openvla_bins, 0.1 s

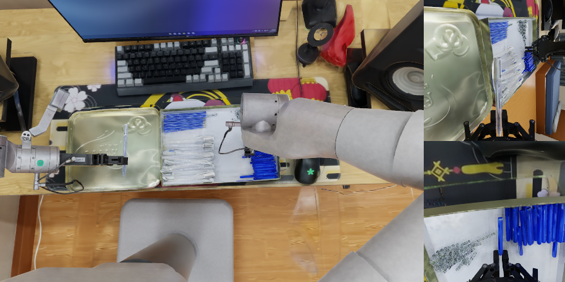R 93 6 761, 1 24 97, -4 97 -24, 5. L -215 48 689, 82 6 57, 57 -12 -81, 8. Camera 768, -1 -23 -97

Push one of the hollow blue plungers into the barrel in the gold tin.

128 128 127 128 128 128 0 128 128 128 128 128 128 0
